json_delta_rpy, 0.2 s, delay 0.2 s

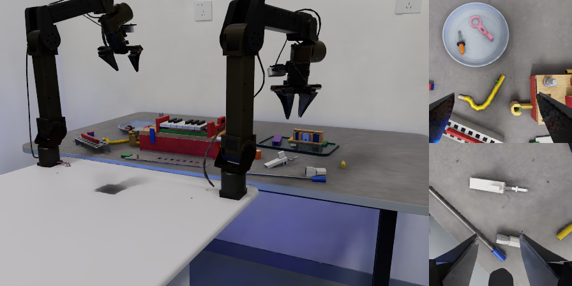R 263 -387 166, 1 7 -100, 78 -62 -4, 42. L 339 249 278, 42 0 -91, 0 -100 0, 85. Camera -817 -631 371, 88 40 -26, 41 -91 -1

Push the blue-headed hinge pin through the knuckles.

{"right": {"position": {"x": -10.8, "y": -19.9, "z": -15.8}, "rotation": {"roll": 3.9, "pitch": -0.2, "yaw": 6.9}, "grip": 0.48}}
